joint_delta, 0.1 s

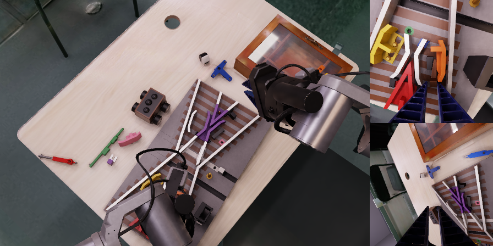R joints -7 -70 6 -120 -47 59 41, 434 -367 192, 61 -5 -79, -79 8 -61, 18. L joints -64 14 -75 -88 48 79 47, 281 -78 34, 12 -13 -98, -72 -69 0, 19. Camera 169 -56 1024, 29 -16 -94, -48 -88 0

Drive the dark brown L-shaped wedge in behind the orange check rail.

L505507498485495501493499
